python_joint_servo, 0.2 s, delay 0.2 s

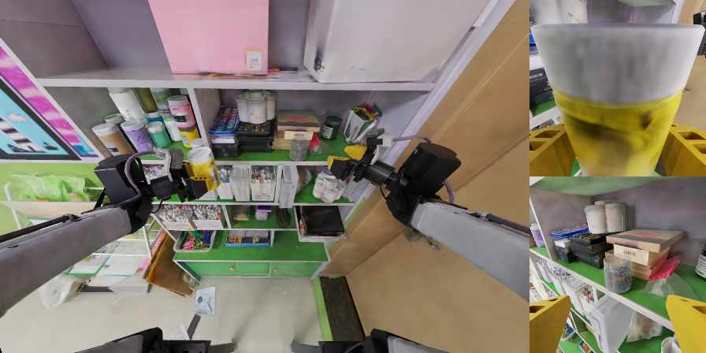R joints -17 82 52 29 -54 -1, 421 -225 360, 79 61 -1, 61 -79 -2, 87. L joints 15 83 46 26 70 5, 377 182 313, 58 -81 -7, -81 -58 9, 65. Camera 42 7 610, 74 0 -67, 0 -100 1
right.servo_j([-0.292, 1.440, 0.905, 0.498, -0.939, -0.010])
right.gripper.move(0.087)
left.servo_j([0.265, 1.445, 0.801, 0.452, 1.218, 0.081])
left.gripper.move(0.065)

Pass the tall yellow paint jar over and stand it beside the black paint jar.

right.servo_j([-0.240, 1.345, 0.847, 0.462, -1.111, -0.016])
left.servo_j([0.120, 1.369, 0.781, 0.439, 1.315, 0.113])
left.gripper.move(0.052)
